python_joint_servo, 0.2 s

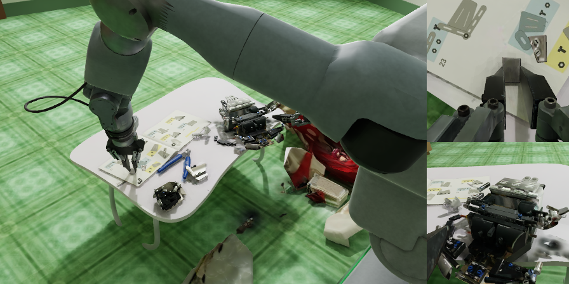R joints -102 71 29 129 17 -13 3, 416 -199 107, 95 16 -28, 16 -99 -2, 101. L joints -47 -70 130 -72 -108 23 23, 599 195 17, 17 -20 -97, -75 -66 0, 14. Camera -119 642 716, 55 -58 -60, -72 -69 0
right.servo_j([-1.773, 1.235, 0.501, 2.244, 0.290, -0.218, 0.049])
right.gripper.move(0.101)
left.servo_j([-0.815, -1.223, 2.266, -1.260, -1.893, 0.403, 0.406])
left.gripper.move(0.014)

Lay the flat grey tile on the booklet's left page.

left.servo_j([-0.810, -1.224, 2.269, -1.253, -1.884, 0.396, 0.416])
left.gripper.move(0.025)
